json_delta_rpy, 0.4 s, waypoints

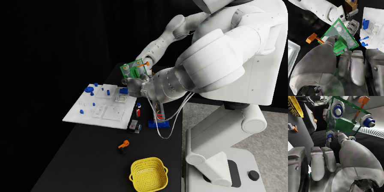R 468 64 222, -35 92 18, -63 -38 68, 25, tips -46 -78 197, -43 -110 197, -24 -78 97, -5 -82 91, 16 -87 80. L 425 102 264, 12 -92 -36, 90 26 -35, 36, tips -47 72 198, -46 119 198, -25 77 99, -5 79 94, 14 83 85. Camera 247 833 733, 15 -78 -61, -98 -19 0

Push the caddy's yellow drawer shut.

{"right": {"position": {"x": 10.8, "y": -38.6, "z": -12.6}, "rotation": {"roll": 0.3, "pitch": -0.8, "yaw": -0.3}, "grip": 0.43, "thumb": {"thumb_x": -3.2, "thumb_y": 5.6, "thumb_z": 1.8}, "index": {"index_x": -2.8, "index_y": -7.8, "index_z": 2.3}}, "left": {"position": {"x": 0.4, "y": 0.0, "z": 0.3}, "rotation": {"roll": -0.1, "pitch": 0.0, "yaw": 0.0}, "grip": 0.00, "thumb": {"thumb_x": 0.0, "thumb_y": -0.1, "thumb_z": 0.0}, "index": {"index_x": 0.0, "index_y": -0.1, "index_z": 0.0}, "little": {"little_x": 0.0, "little_y": 0.1, "little_z": -0.1}}}
